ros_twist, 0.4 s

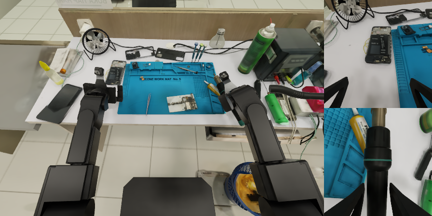R 553 -253 59, 51 -23 -83, 26 -88 40, 39. L 608 268 71, 84 8 -54, 1 -99 -12, 99. Base. Camera 218 26 569, 50 1 -87, 0 -100 -1

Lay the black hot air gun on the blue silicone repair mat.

right_twist: {linear: {x: 0.031, y: 0.049, z: 0.026}, angular: {x: 0.02, y: -0.03, z: 0.21}}
right_gripper: {position: 0.022}
left_twist: {linear: {x: 0.000, y: 0.000, z: 0.000}, angular: {x: 0.00, y: 0.00, z: 0.00}}
left_gripper: {position: 0.099}
cmd_vel: {linear: {x: 0.000, y: 0.000}, angular: {z: 0.000}}
